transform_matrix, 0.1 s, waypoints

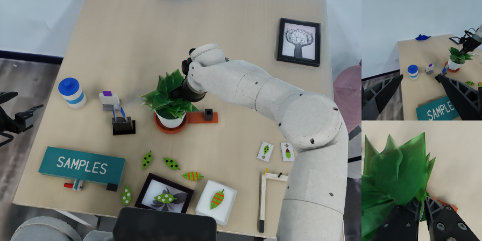R 523 25 92, 14 27 -95, 50 -85 -17, 3. L 356 415 285, 77 -29 -57, -34 -94 1, 80. Camera 20 -25 988, 43 6 -90, 13 -99 0
right matrix: 0.856 0.497 0.144 0.523 0.448 -0.851 0.274 0.025 0.259 -0.170 -0.951 0.092; gripper: 0.003
left matrix: 0.539 -0.345 0.768 0.356 -0.186 -0.939 -0.291 0.415 0.821 0.014 -0.570 0.285; gripper: 0.080

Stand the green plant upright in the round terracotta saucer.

right matrix: 0.855 0.498 0.145 0.523 0.449 -0.850 0.275 0.024 0.260 -0.170 -0.951 0.092; gripper: 0.016
